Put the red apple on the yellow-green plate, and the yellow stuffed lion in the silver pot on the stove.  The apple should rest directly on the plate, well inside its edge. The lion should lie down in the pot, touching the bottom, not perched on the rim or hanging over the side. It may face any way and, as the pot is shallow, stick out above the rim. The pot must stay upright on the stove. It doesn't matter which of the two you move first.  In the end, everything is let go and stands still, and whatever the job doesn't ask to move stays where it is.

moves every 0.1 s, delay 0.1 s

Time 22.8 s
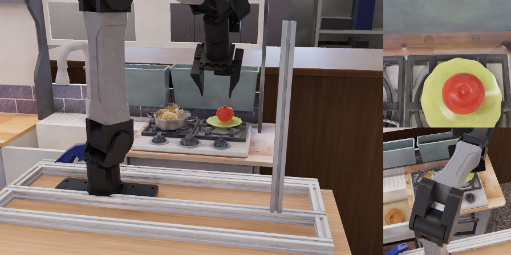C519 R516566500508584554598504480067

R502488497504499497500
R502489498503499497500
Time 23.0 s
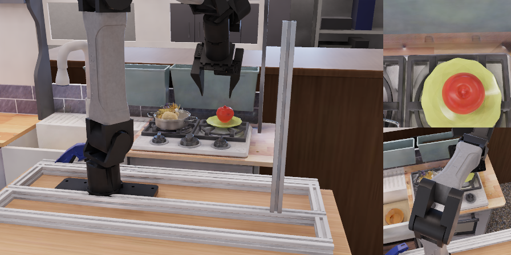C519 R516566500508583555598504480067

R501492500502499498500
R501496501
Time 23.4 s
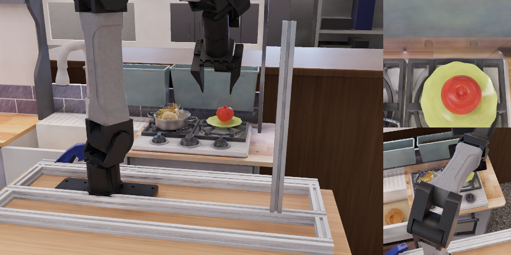C519 R516563499509582557598502481067

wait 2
R501498501
R501498501
R502498501
R501498501
R501498501
R501498501
R501498501
R501498501
R501499501
hold
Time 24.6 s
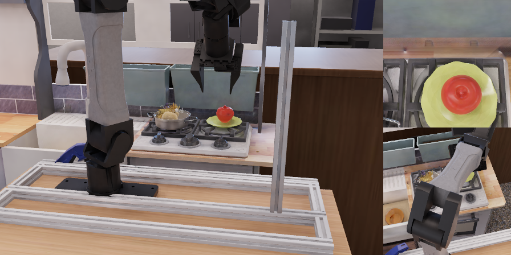C519 R516563499509582557598502481067

hold
hold
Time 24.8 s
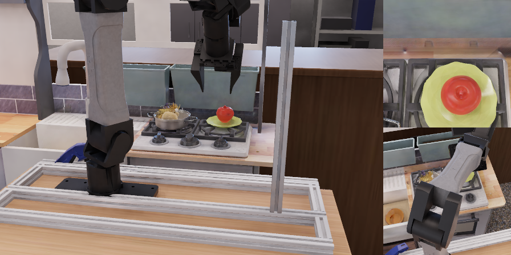C519 R517563499509582557598502481067

hold
hold
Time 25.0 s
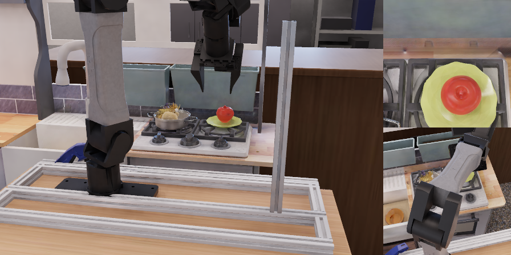C519 R517563499509582557598502481067

hold
hold
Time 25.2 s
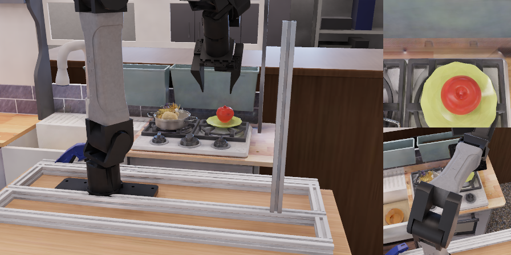C519 R517563499509582557598502481067

done
